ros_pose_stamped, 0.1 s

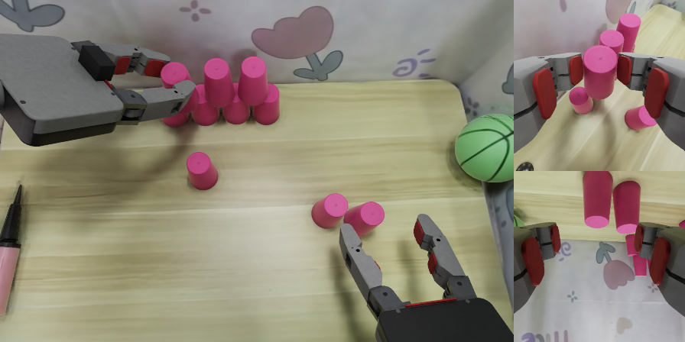R 353 -220 124, 81 7 -59, -8 100 0, 106. L 602 114 184, 46 -58 -67, -78 -63 0, 44. Camera 274 4 707, 30 -4 -95, -3 -100 3
right_pose: {position: {x: 0.3528, y: -0.2202, z: 0.1239}, orientation: {x: -0.036, y: 0.891, z: 0.019, w: 0.453}}
right_gripper: {position: 0.1060}
left_pose: {position: {x: 0.6019, y: 0.1139, z: 0.1843}, orientation: {x: 0.825, y: -0.395, z: 0.364, w: 0.175}}
left_gripper: {position: 0.0440}

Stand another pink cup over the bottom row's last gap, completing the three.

right_pose: {position: {x: 0.3494, y: -0.2218, z: 0.1223}, orientation: {x: -0.035, y: 0.892, z: 0.016, w: 0.451}}
right_gripper: {position: 0.1059}
left_pose: {position: {x: 0.6234, y: 0.1210, z: 0.1779}, orientation: {x: 0.822, y: -0.399, z: 0.366, w: 0.176}}
left_gripper: {position: 0.0438}
